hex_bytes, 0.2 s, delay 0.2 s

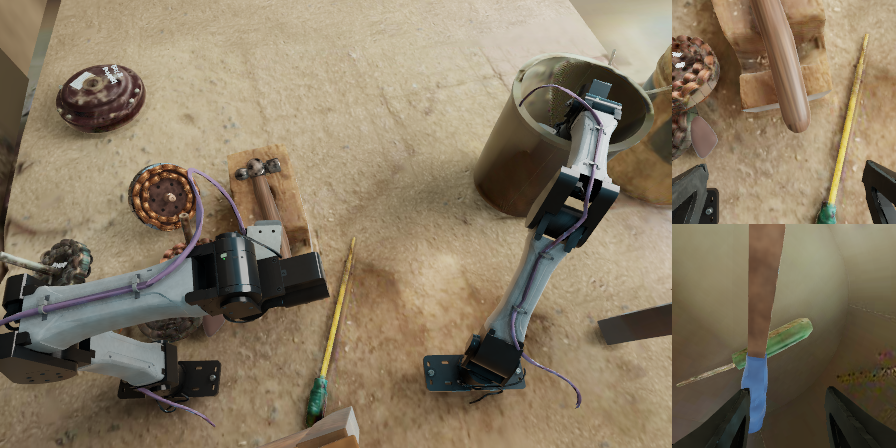R 524 808 629, 8 95 29, 53 -28 80, 43. L -117 641 246, -3 88 47, 100 1 4, 89. Camera 904, 0 88 48, 100 1 0

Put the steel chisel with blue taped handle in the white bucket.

8548F26A36EB845878823800800800800800800000
